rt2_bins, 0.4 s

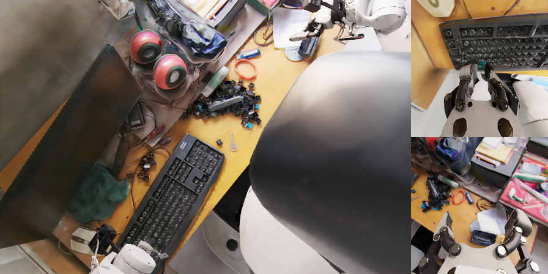R 256 -455 167, 77 29 -57, 36 -93 1, 120. L 252 304 82, 7 0 -100, 1 -100 0, 13. Camera 202 71 1008, 8 -13 -99, -83 -55 0

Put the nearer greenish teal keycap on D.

0 128 128 128 128 128 128 0 128 131 128 129 127 130 240
